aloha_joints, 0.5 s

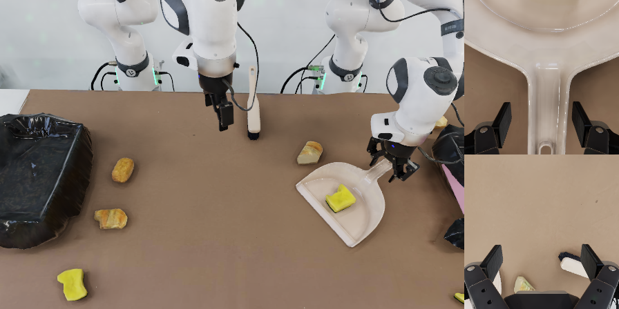R joints 4 4 31 -105 -2 109 104, 478 -71 230, 0 0 -100, -92 -40 0, 88. L joints -7 1 2 -132 0 135 54, 517 399 56, 0 1 -100, -81 -59 0, 65. Camera 1075 -42 880, -60 1 -80, 0 100 2
[-0.127, 0.020, 0.041, -2.305, 0.003, 2.353, 0.934, 0.74, 0.064, 0.065, 0.540, -1.824, -0.035, 1.895, 1.813, 1.00]

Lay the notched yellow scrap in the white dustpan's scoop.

[-0.127, 0.020, 0.039, -2.300, -0.008, 2.353, 0.934, 0.77, 0.066, 0.064, 0.540, -1.823, -0.037, 1.888, 1.815, 1.00]
